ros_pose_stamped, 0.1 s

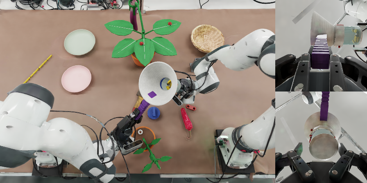R 195 -123 387, -26 57 78, -81 -57 14, 83. L 83 20 374, 50 -52 69, 33 -62 -71, 23. Camera -84 17 1053, 35 1 -94, 0 -100 -1
right_pose: {position: {x: 0.1948, y: -0.1225, z: 0.3867}, orientation: {x: -0.256, y: 0.210, z: 0.847, w: 0.417}}
right_gripper: {position: 0.0828}
left_pose: {position: {x: 0.0830, y: 0.0196, z: 0.3741}, orientation: {x: -0.184, y: 0.347, z: -0.882, w: 0.259}}
left_gripper: {position: 0.0233}

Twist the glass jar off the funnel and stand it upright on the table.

right_pose: {position: {x: 0.1910, y: -0.1226, z: 0.3917}, orientation: {x: -0.264, y: 0.212, z: 0.847, w: 0.410}}
right_gripper: {position: 0.0821}
left_pose: {position: {x: 0.0830, y: 0.0198, z: 0.3741}, orientation: {x: -0.183, y: 0.348, z: -0.883, w: 0.258}}
left_gripper: {position: 0.0002}
